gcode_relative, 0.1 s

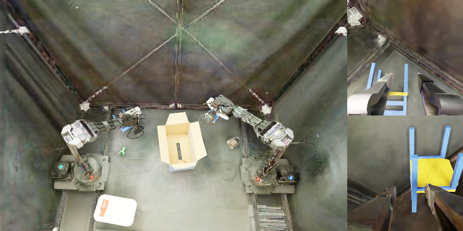R 339 -254 114, 15 -17 -97, 72 70 -2, 28. L 352 313 88, 56 42 -71, 61 -79 2, 39. Camera -234 23 1239, 44 -1 -90, 2 -100 1

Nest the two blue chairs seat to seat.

T1 G91 G1 X1.6 Y-0.5 Z-6.3 A0.1 B-0.1 C0.1 S28.0
T2 G91 G1 X2.5 Y1.9 Z-3.9 A0.0 B0.0 C0.0 S39.9
